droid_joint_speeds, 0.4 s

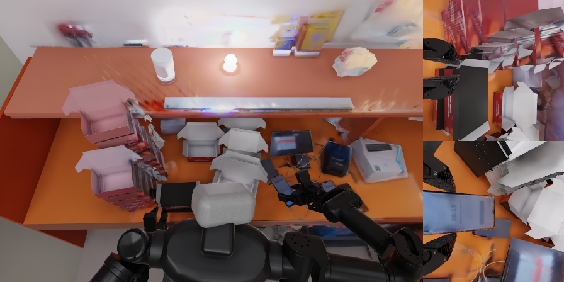R joints -55 -96 79 -127 -76 29 1, 376 -329 140, 46 32 -83, 55 -83 -1, 74. L joints 81 30 1 -157 24 8 35, 214 260 173, 82 11 -56, 14 -99 1, 18. Camera -101 19 1321, 52 3 -85, 9 -100 2

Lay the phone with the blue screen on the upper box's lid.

[-0.17, -0.35, -0.23, -0.62, -0.18, 0.22, 0.06, 0.35, 0.00, 0.00, 0.00, 0.00, 0.00, 0.00, 0.00, 0.79]
